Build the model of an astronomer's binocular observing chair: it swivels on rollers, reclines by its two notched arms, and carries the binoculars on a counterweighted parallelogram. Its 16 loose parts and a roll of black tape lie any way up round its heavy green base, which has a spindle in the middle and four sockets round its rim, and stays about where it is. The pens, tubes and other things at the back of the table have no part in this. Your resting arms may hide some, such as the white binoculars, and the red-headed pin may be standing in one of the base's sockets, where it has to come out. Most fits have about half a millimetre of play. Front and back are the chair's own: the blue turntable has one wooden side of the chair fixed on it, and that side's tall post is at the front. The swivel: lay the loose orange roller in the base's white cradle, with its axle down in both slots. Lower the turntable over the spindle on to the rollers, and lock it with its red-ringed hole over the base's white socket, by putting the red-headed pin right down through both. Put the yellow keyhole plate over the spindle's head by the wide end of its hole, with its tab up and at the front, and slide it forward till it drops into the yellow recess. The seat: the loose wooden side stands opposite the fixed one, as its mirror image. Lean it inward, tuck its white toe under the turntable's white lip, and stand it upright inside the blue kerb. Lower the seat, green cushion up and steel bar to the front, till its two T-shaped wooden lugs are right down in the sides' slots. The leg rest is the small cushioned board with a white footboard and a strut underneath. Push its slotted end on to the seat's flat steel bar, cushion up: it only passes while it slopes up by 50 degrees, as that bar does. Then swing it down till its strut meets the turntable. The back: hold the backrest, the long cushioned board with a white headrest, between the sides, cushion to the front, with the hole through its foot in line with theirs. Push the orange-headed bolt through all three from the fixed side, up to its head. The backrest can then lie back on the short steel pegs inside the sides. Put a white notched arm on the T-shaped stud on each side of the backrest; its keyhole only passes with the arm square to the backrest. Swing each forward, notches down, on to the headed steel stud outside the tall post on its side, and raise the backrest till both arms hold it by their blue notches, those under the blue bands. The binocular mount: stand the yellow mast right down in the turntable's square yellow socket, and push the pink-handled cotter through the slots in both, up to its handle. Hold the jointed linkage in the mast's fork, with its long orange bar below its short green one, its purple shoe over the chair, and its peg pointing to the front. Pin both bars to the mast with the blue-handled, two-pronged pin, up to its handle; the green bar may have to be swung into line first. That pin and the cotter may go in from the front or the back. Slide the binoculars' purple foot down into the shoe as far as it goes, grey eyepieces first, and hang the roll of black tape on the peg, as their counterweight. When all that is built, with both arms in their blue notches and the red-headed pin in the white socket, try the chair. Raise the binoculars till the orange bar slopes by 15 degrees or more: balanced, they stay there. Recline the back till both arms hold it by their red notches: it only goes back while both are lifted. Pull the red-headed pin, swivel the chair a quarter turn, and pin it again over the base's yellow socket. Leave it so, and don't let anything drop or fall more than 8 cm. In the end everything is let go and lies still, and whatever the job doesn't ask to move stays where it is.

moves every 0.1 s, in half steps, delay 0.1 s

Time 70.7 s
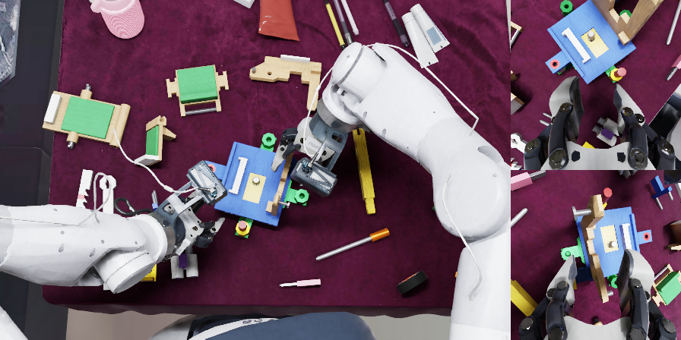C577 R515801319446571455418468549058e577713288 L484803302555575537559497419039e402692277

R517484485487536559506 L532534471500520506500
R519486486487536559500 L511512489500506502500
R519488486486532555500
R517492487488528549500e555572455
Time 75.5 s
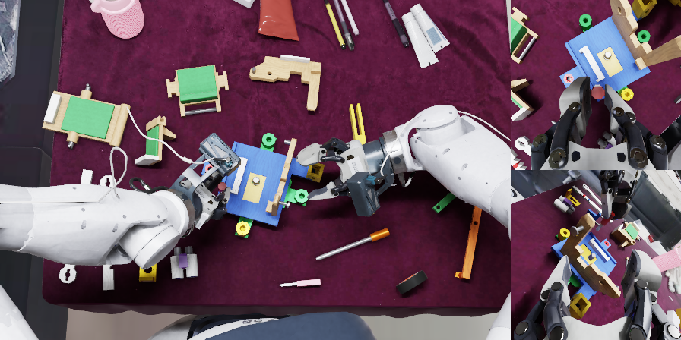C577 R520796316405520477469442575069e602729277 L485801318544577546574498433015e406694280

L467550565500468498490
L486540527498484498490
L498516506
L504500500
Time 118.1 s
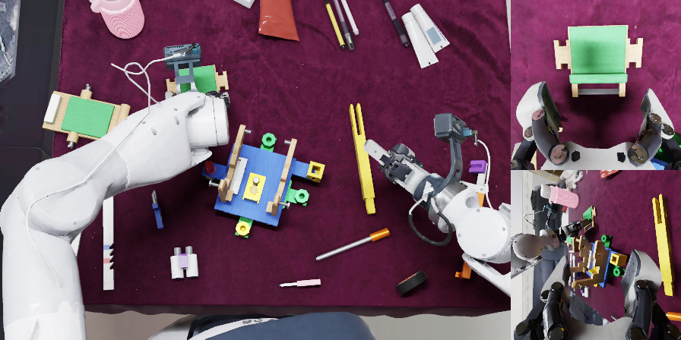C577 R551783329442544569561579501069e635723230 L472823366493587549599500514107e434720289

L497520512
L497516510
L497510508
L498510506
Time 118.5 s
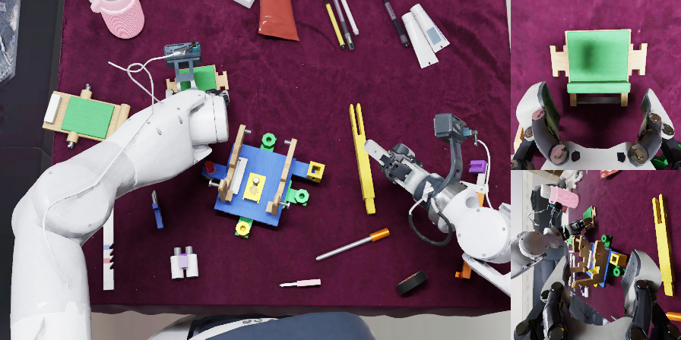C577 R551783329442544569561579501069e635723230 L472826367493587549599500514107e436722289

L501512508
L501512508
L498508506
L498506506
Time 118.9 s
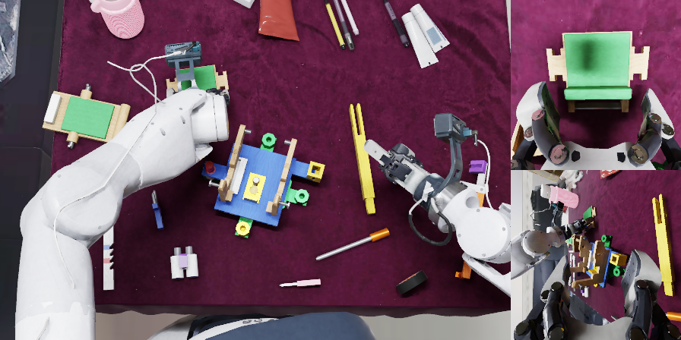C577 R551783329442544569561579501069e635723230 L472829369493587549599500514107e438725289

L500504504502500502460
L500500502502502502460
L500500500500502502460
L500500500500500500460
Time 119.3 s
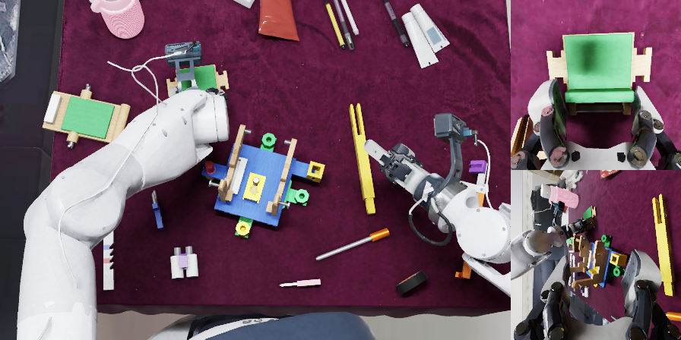C577 R551783329442544569561579501069e635723230 L472829369493586550599501514085e439725288

L500500500500500500460
L500500500500500500460
hold
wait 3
R499484490495494510465 L500470500
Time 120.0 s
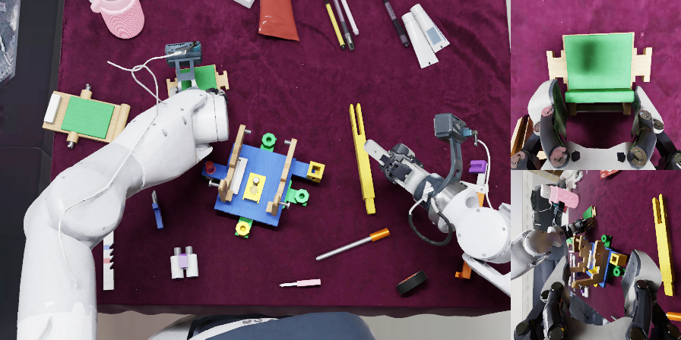C577 R551783329442544569561579501069e635723230 L472829369493587550599501514085e438724289

R498470480491488519465 L502440500
R506456479490486525476 L514406499504510496490
R504450476488484529494 L527390492505520494490
R491462491492488525500 L542382479507530493490
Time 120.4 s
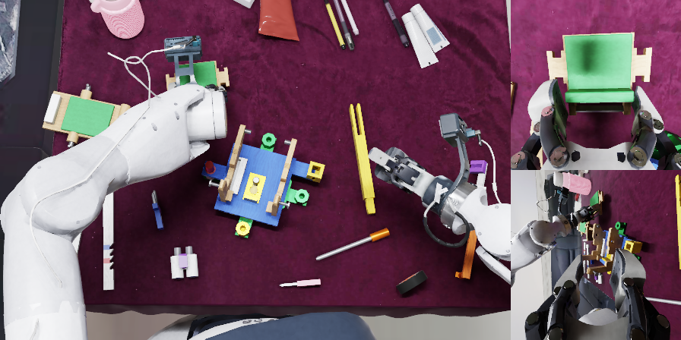C577 R550777324430539559548588500035e636721227 L473818367495587550600500509085e432716290

R477478508493492519500 L552380470507538491490
R479492508497494510500 L567392456509550487490
R494496504 L572404448511558487490
L581418437511564487490
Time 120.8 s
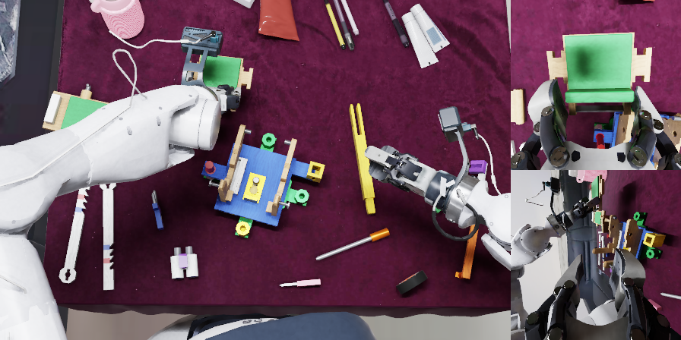C577 R547773324422533554538593499035e635721228 L486794358521582553596492473085e421698288

L583424435511566485490
L583430435513566485490
L581434437513566487490
L585444435513566485490
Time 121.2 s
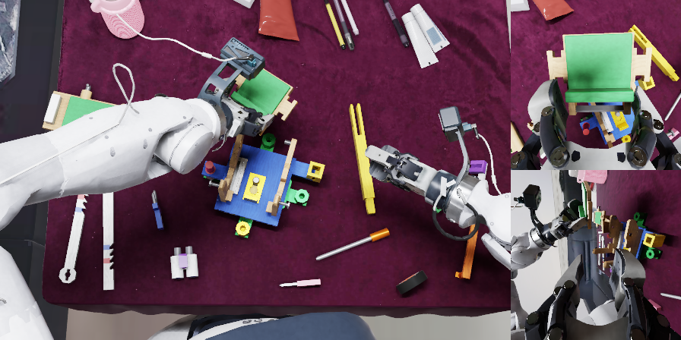C577 R547773324422533554538593499035e635721228 L502782346550576543575488435085e416690285

L583450437513566485490
L579490437511564487490
L580520443511562487490
L574534446505542492490
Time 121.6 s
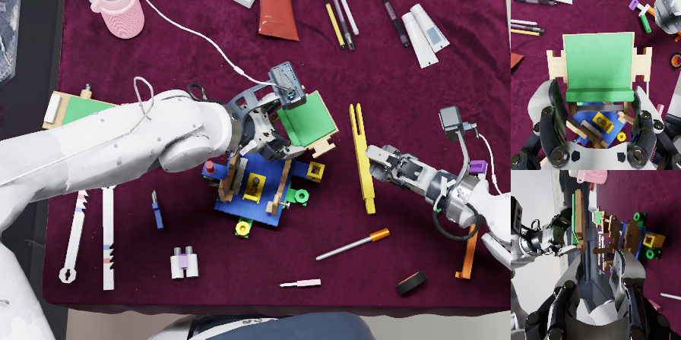C577 R547773324422533554538593499035e635721228 L521777331574565515528490405085e420689286

L570526452504524494490
L546508470502512496490
L517500491
L502496506
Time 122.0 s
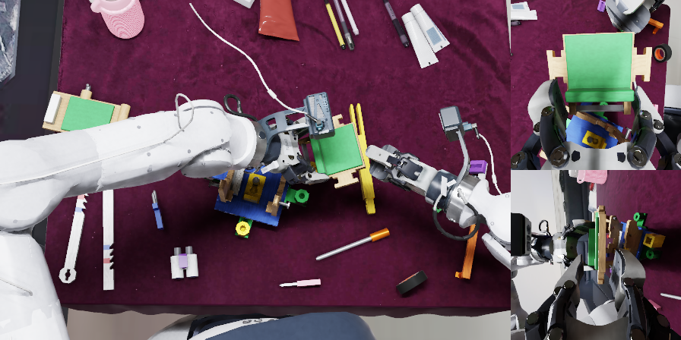C577 R547773324422533554538593499035e635721228 L529781324577564508518490402085e426693289

L502494504
L502496502
L502496500
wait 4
R489508509
R477514518498502502500
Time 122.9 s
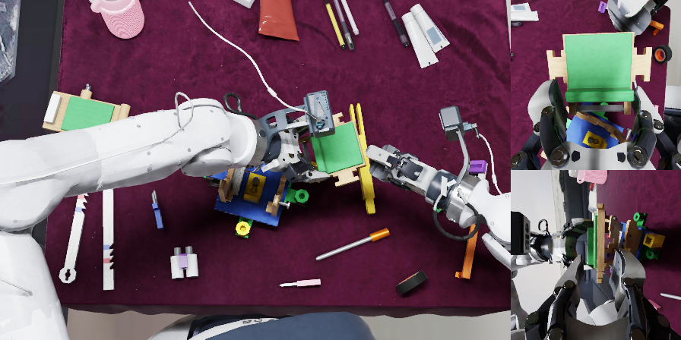C577 R547773324423533554538592499035e635722229 L529780325577563508518490402085e426693289

R479510512
R483510509
R483512511
R479512510
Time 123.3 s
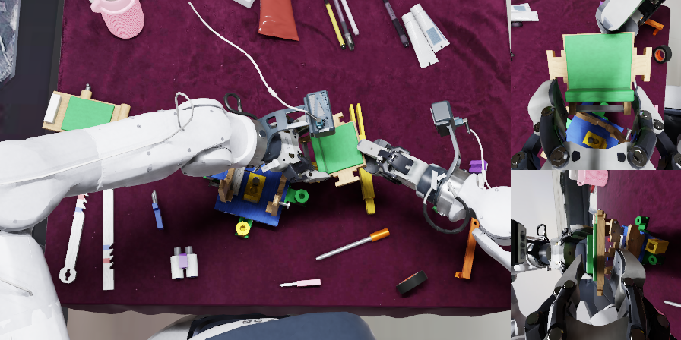C577 R543774327423532555537593498035e634723233 L529780325577563508518490402085e426693289

R485510507
R488508505
R490508505
R488508505
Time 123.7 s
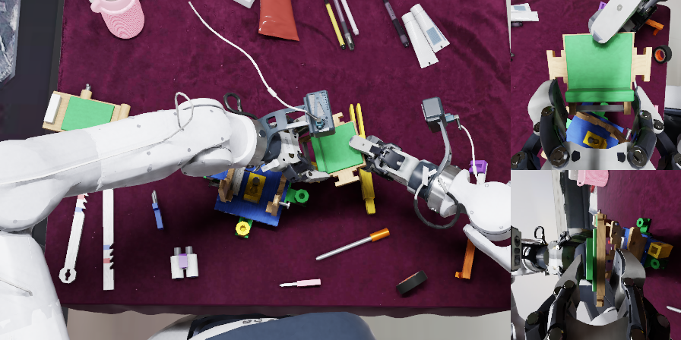C577 R541775329423532555537593498035e633724236 L529780325577563508518490402085e426693289

R489508507
R488508505
R492508503
R494506500500500500465
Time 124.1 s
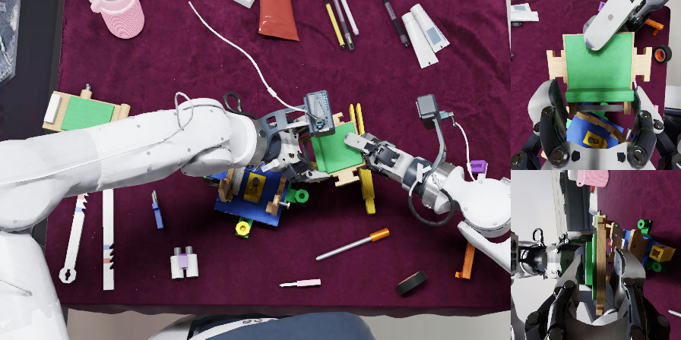C577 R539776330423532555537593498035e633725238 L529780325577563508518490402085e426693289

R498504500500500500465
R498504498500500500478
R498502498498500500484
R498502498498500500484
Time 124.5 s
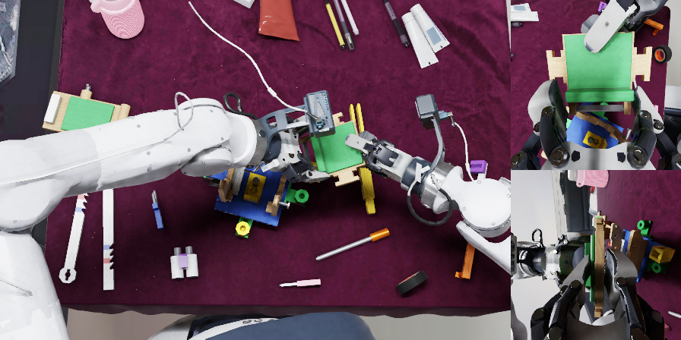C577 R539777331423532555537593498016e632725238 L529780325577563508518490402085e426693289

R498502498498500500484
R498502498
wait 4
L500500500500500500514
L500500500500500500514
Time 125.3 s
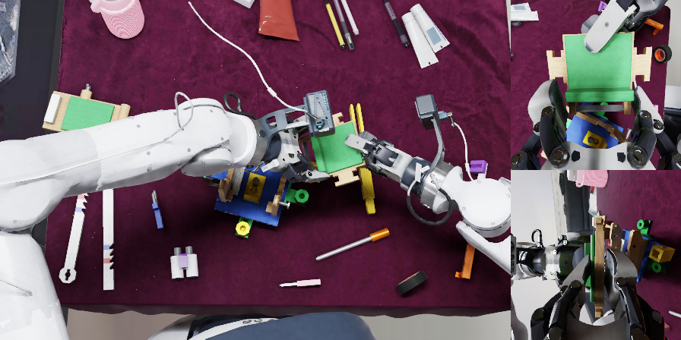C577 R539777331423532555537593498016e632725238 L529780325577563508518490402085e426693289

L500500500500500500512
R502496502
R502496502
R502496502
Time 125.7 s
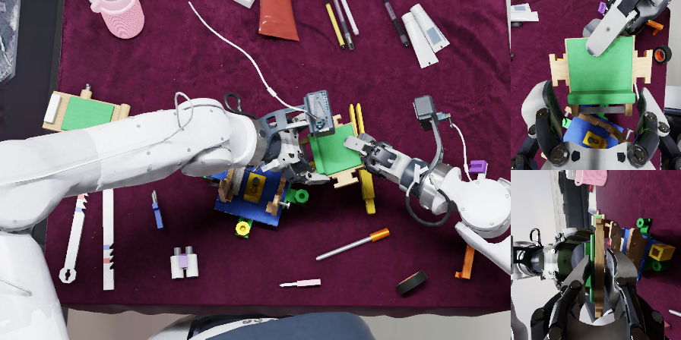C577 R538777330423532554537593497016e632725238 L529780325577563508518490402097e425693289

R502498502
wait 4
L482486499
L464470497
L452462498
L451464494
L459470495510506505500
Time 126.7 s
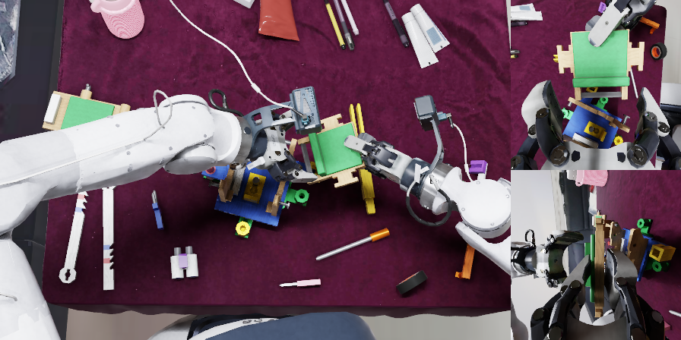C577 R538777330423532555537593498016e632725238 L523774324577563508518490402097e420689287

L470476496521512508500
L482482497535522513460
L488486499546530518460
L494488498552534522460
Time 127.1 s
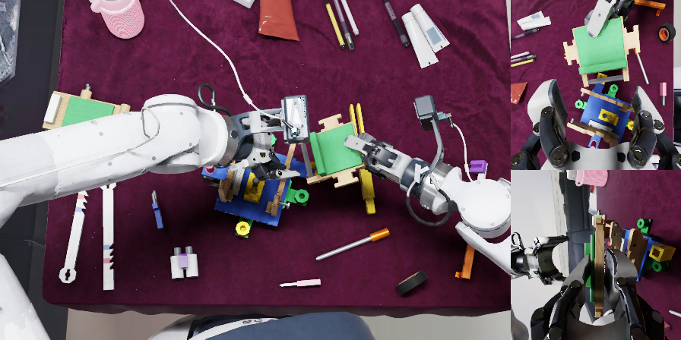C577 R538777330423532555537593498016e632725238 L517770324573567512506511401076e416682283

L496488496554536524465
L496490494554536524477
L496490496556536524489
L496492496556536524500
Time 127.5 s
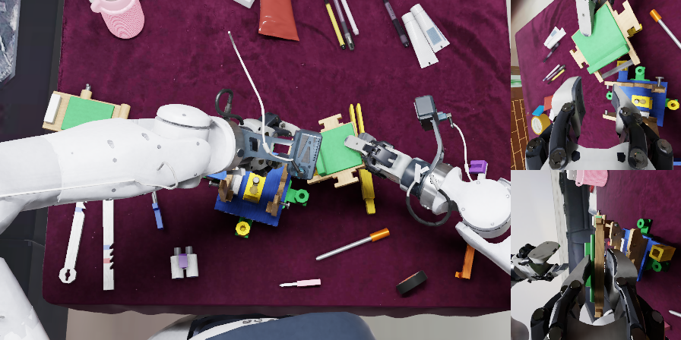C577 R538777330423532555537593498016e632725238 L516767325566571523477548415033e420674281

L496492494554536526500
L494494495554536526500
L494492496556538524500
L494496496556536526500
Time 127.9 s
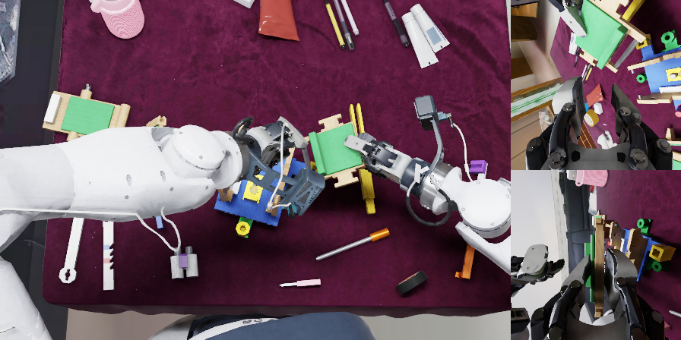C577 R538777330423532555537593498016e632725238 L516765325562570536449570451032e426666279

L494496496556536526500
L496496496554536526500
L494498500554534526500
R501492508517500493490 L505508508544530521500e546496504
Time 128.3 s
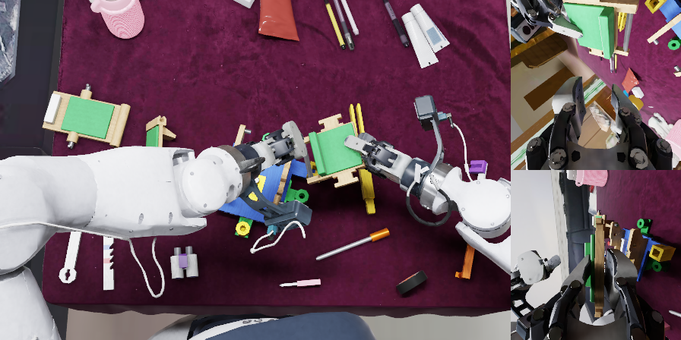C577 R538777330423532555537593498016e632725238 L515763326561563548430571498032e435660277

R499486516533502487490 L513522515534524517500e545512514
R497480518545502482490 L509518513519510509500
R495478518552502478490 L502512502
R492474521558504475490 L498506500
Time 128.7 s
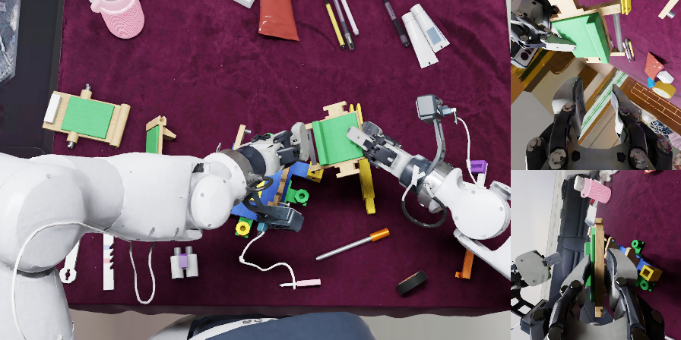C577 R540773335428523566550583526016e632726239 L517764328562557553425562521032e442660278

R489472519562504475490 L498506498
R476466502549502480490 L498506498
R467462487535502485490
R473474486517500493490
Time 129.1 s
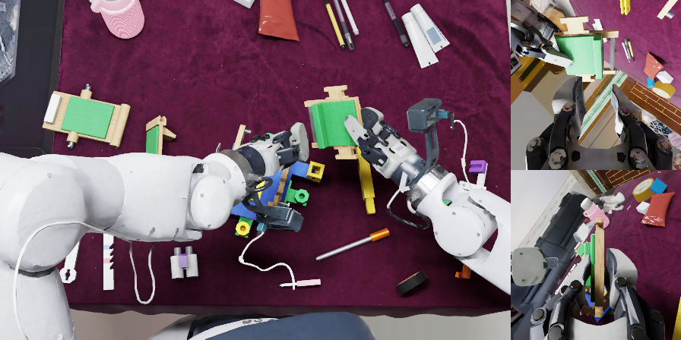C577 R537766338433509573562561549016e631727240 L517765328562558553425562521032e442660278

R485494491
R496504498e500508496
R496502496e500508496
hold
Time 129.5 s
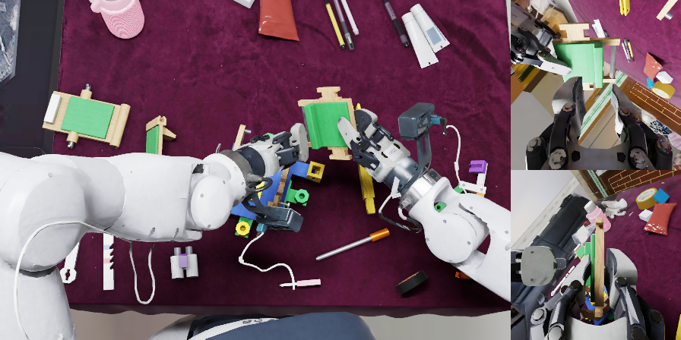C577 R535764336433507574563558552016e631728240 L517765328562558553424562521032e442660278

hold
hold
hold
hold
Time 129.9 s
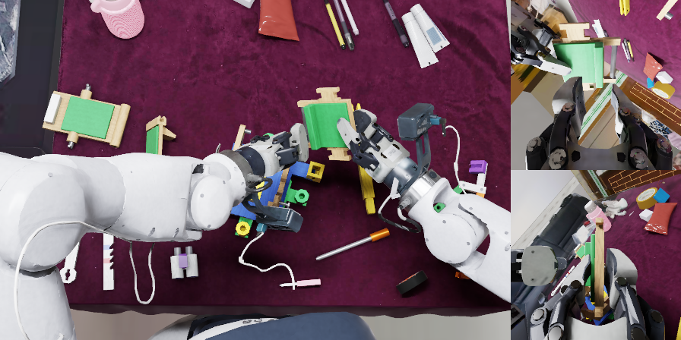C577 R535764336433507574563558552016e631728240 L517765328562558553424562521032e442660278

hold
L509510511
L518518521
L515516515
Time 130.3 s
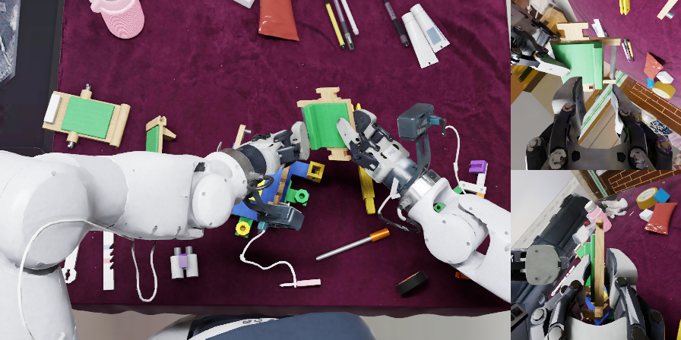C577 R535764336433507574563558552016e631728240 L518766329562558553424562521032e443661279

L517512511
L517514511
L517512511
L515510507
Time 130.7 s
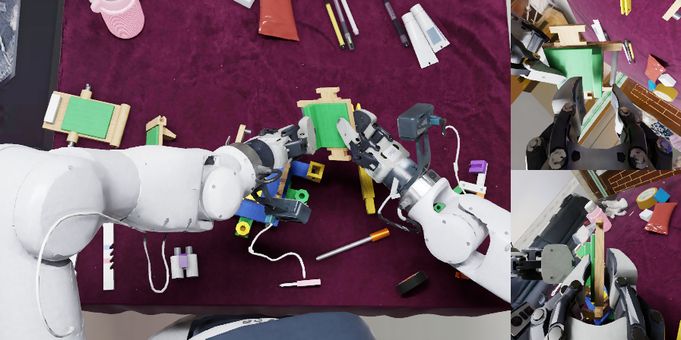C577 R535764336433507574563558552016e631728240 L521769332562558553424562521032e446665281

L510506505
L510508503
L510508505
L510508505
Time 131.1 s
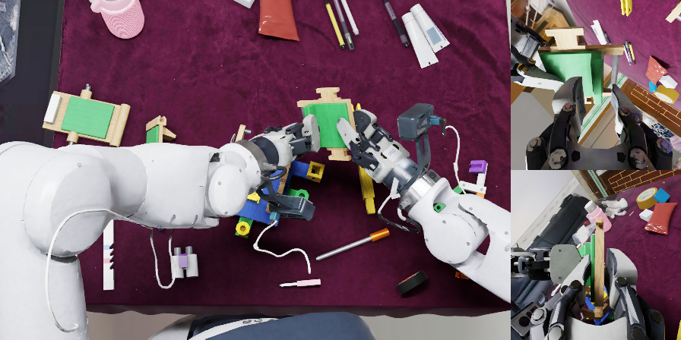C577 R535764336433507574563558552016e631728240 L522771333562558553424562521032e447667282

L508504505
L508504503
L506502502498500500468
L504500498498500500468
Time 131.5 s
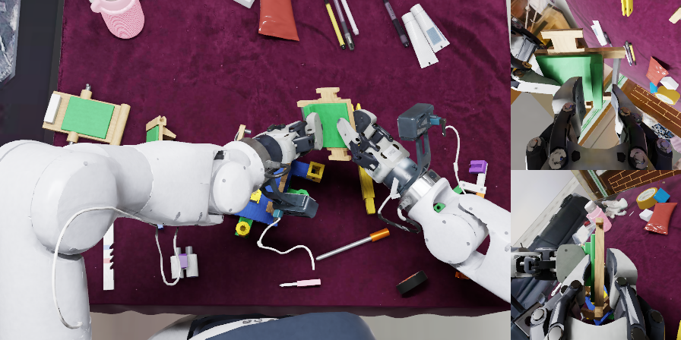C577 R535764336433507574563558552016e631728240 L524772334562558552424562521020e448668283

L502498500500500500481
L500498500500500500488
L500498500500500500488
L500498500500500500488
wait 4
R500500500500500500514
R500500500500500500514
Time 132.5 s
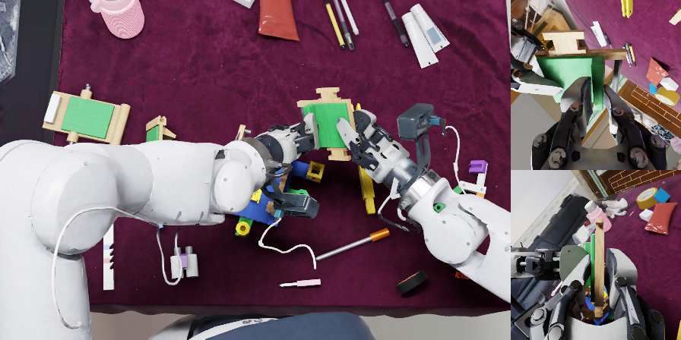C577 R535764336433507574563558552017e631728240 L524772334562558552424562521013e448668283

R500500500500500500512
hold
hold
hold
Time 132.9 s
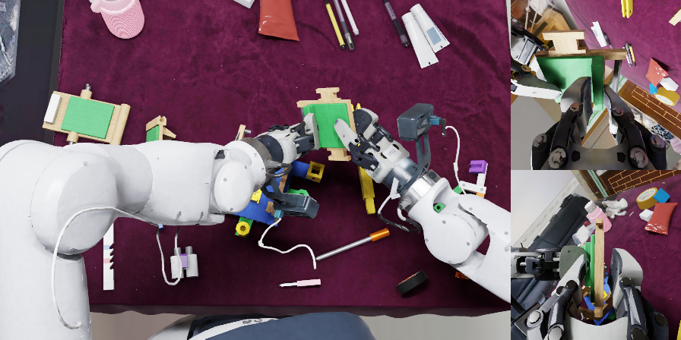C577 R535764336433507574563558552029e632728239 L524772334562558552424562521013e448668283

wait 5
R517500483
R533498465
R541500457
R538500455
R544504468498500496500
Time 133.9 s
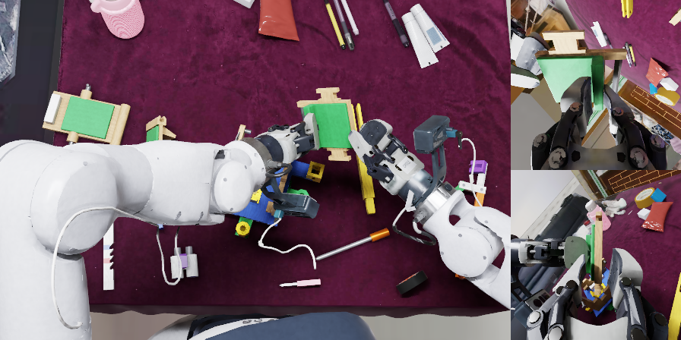C577 R542763329433506574563557553029e634725231 L524772334562558552424562521013e448668283

R547510484495502492500
R558522519493506483540
R564528545490508475540
R580530568489510467529
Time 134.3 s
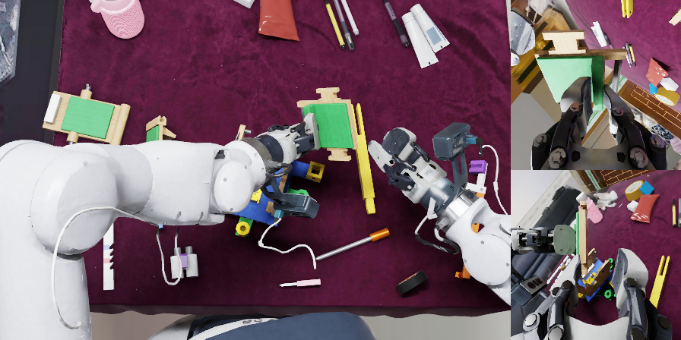C577 R551767329435516574569554549050e636722226 L524772334562558552424562521013e448668283

R584532573489510465509
R578528570491510469500 L492512499488488503490
R567526563492508473500 L484522495478474506490
R539512537497504484500 L479530492470464506490
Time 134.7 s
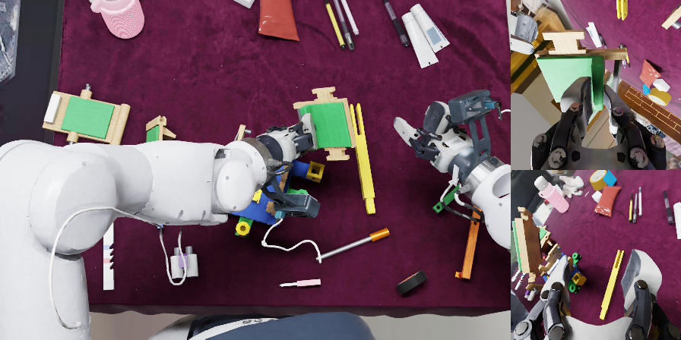C577 R568775343447538576584538539069e635722229 L522774334556564553421561508013e448668283

R513500515 L475536488464456507490
L471542486459452509490
L471542488457450510490
L473542490457448510490
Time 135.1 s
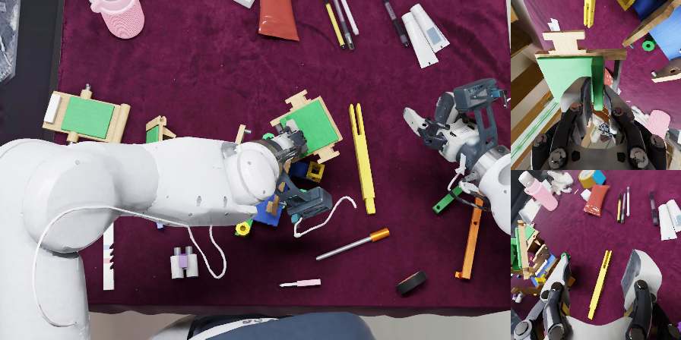C577 R570775345448539576585536539069e635722230 L515781332535580549421554469013e448670284

L473542490457448510490
L473544488457448510490
L469544490459446509490
L469546488459448509490
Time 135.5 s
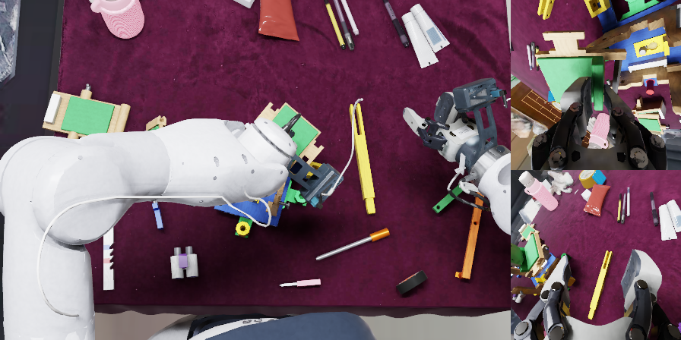C577 R569775345448539576585536539069e635722230 L508791329510596527443528423013e450677287

L469548486457448510490
L470544474465456509490
L469538464475466508490
L480524472484484505490
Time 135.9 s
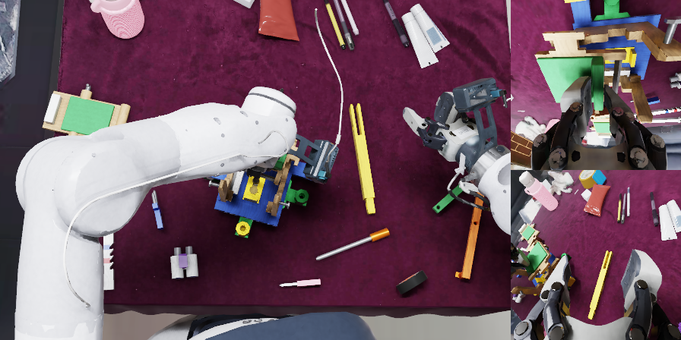C577 R569775345448539576585536539069e635722230 L502797325501600505468505405013e452684289

L491512491494498502490
L498504500
L498506496
L500506496
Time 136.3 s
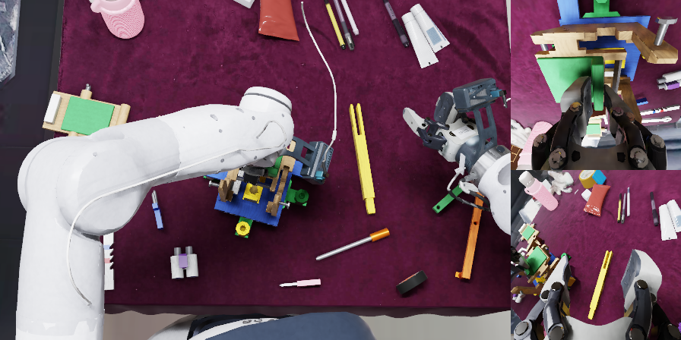C577 R569775345448539576585536539069e635722230 L501799323499600501472501404013e452685290

L500506496
hold
hold
hold
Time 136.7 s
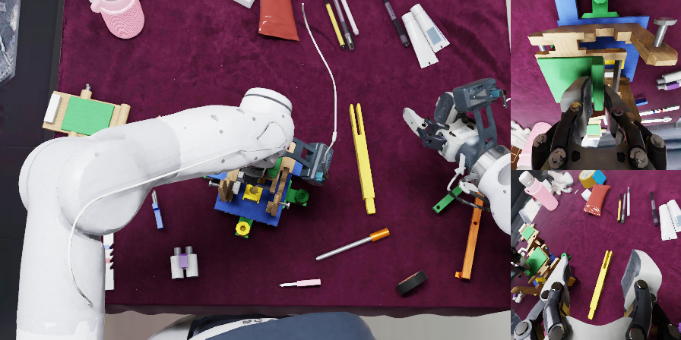C577 R569775345448539576585536539069e635722230 L501800323499600501472500404013e452685290

hold
L498502496
L495502492502500498490
L492504481
L490504475
L490504473
L492502477
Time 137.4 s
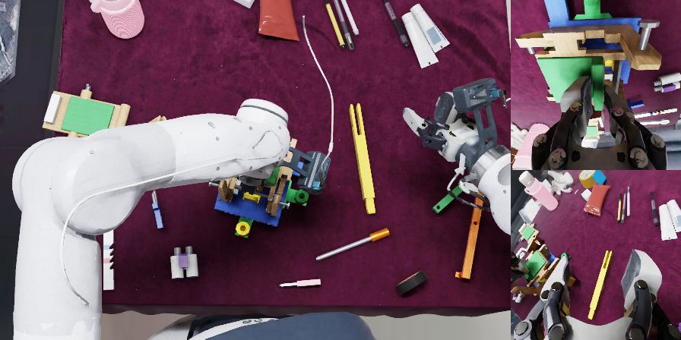C577 R569775345448539576585536539069e635722230 L500801319500600501471501404013e450685290

L492500481
L495498490
L495498492
L495500490
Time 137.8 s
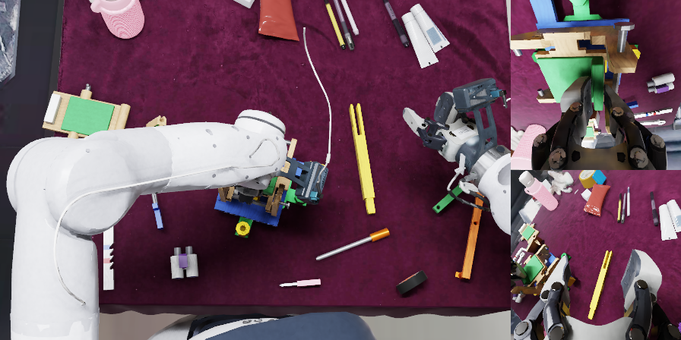C577 R569775345448539576585536539069e635722230 L499802315500600501471501404013e449684290

L493500487
L493500487
L495500492
L496498496
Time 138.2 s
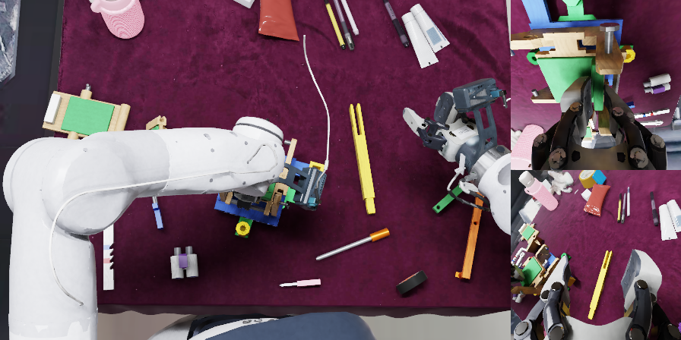C577 R569775345448539576585536539069e635722230 L498802313500600501471501404013e448683289

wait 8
L500500502
L500502502
L500504500
L500508500
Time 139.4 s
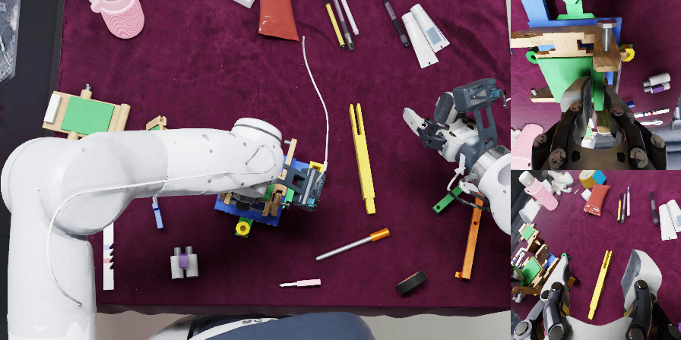C577 R569775345448539576585536539069e635722230 L497802313500600502471501404013e448683289

L502510498
L502510498
L502510498
L502514500
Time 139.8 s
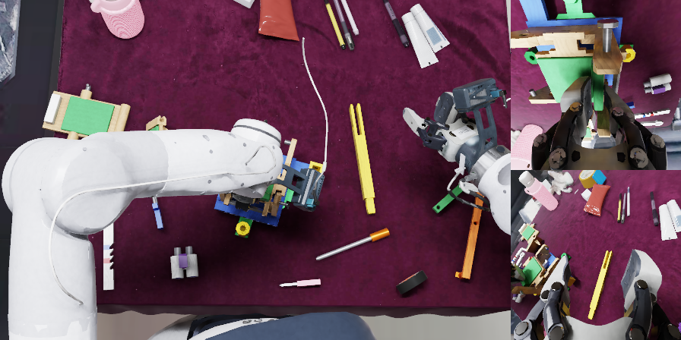C577 R569775345448539576585536539069e635722230 L497803313500600502472501404013e448684290

L502516500
L502514498
L500500500
hold
